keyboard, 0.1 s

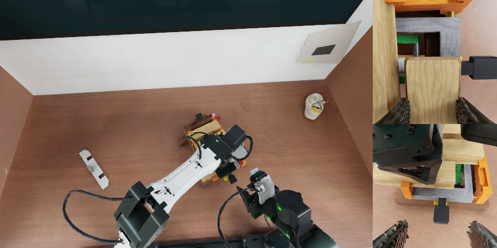R 195 676 140, -41 58 70, 86 1 50, 50. L 130 728 226, 23 97 11, 45 0 -89, 38. Camera 865, -1 88 48, 100 1 0

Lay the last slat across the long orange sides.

L> d3 w1 x38
